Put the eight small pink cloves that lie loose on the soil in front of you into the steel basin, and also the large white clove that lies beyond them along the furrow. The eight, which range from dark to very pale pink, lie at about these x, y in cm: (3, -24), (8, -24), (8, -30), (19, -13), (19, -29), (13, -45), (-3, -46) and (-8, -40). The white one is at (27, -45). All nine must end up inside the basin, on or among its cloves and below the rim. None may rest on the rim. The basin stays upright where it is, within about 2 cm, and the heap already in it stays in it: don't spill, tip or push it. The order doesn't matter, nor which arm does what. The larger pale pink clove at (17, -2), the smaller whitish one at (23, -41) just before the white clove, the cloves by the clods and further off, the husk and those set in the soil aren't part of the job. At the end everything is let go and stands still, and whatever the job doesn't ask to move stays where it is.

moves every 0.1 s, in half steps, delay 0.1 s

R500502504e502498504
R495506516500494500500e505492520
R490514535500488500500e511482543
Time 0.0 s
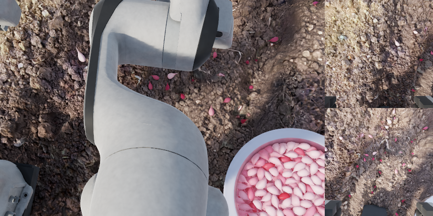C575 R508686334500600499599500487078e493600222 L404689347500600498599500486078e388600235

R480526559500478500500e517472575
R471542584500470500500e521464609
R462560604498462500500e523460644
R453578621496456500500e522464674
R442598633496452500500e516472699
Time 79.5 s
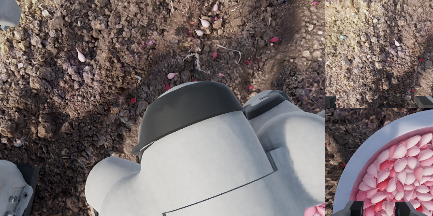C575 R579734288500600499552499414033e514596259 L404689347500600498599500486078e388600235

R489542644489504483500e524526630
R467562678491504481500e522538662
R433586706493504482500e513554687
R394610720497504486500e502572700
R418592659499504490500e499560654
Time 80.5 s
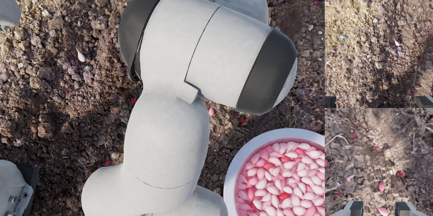C575 R541761344508600496552492415033e511612302 L404689347500600498599500486078e388600235

R329600576507512510500e460582592
R320596565509514513500e459580584
R333584552507514512500e460574572
R376564537508512508500e469558552
R430540526506512504500e482538533
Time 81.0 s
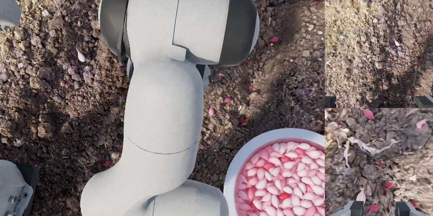C575 R510777353501600497549497413033e505623315 L404689347500600498599500486078e388600235

R473520518506510502500
R493506518506506500500
R495500516506506500500
R493500514506504500500
R493500512506504500500
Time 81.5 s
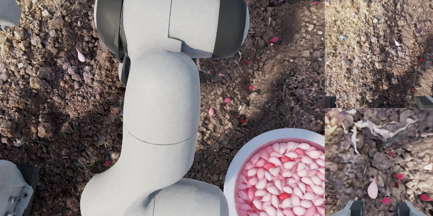C575 R508779354500600498547498412033e503627318 L404689347500600498599500486078e388600235

R493502510
R496502506
R496502504
R496502502
hold
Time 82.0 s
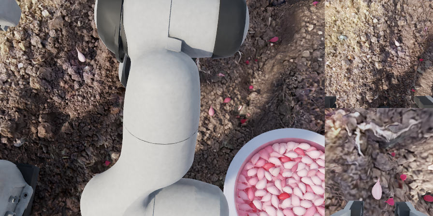C575 R507779355500600500545500411033e503627318 L404689347500600498599500486078e388600235

hold
hold
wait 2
R500510498512500507500
R500520498523498513500
R502532492533498518500
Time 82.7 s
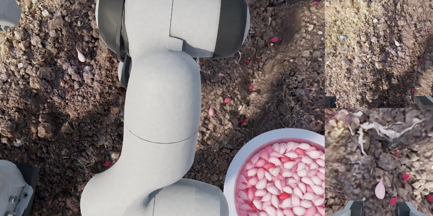C575 R506780357498600505545506411033e507630319 L404689347500600498599500486078e388600235

R509542483535496520500
R507548484537494520500
R503546490535494520500
R498536496525494514500
R498530502516496507500
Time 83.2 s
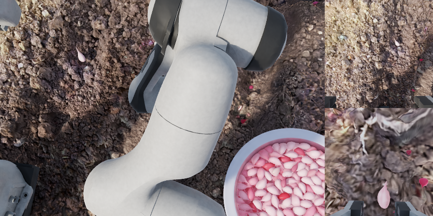C575 R506786355485595527543531415033e522641322 L404689347500600498599500486078e388600235

R497524510508496502500
R495518514504494498500
R497514512502494498500
R502514508500494498500
R504514504500494496500
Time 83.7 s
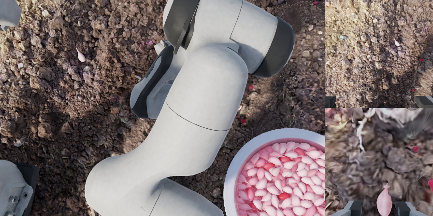C575 R506790357483594530542535416033e527647323 L404689347500600498599500486078e388600235

R504516502500494496500
R504518498500494496500e510516503
R504518496500494496500e510518503
R506518494
R508514494
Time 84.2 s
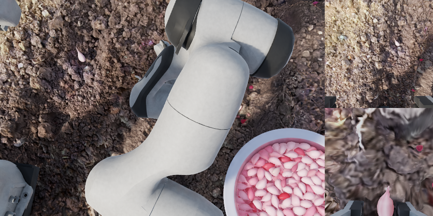C575 R505792357482594530543535417033e528649324 L404689347500600498599500486078e388600235

R508510494
R508506496
R508504498
R508504498
R508504498
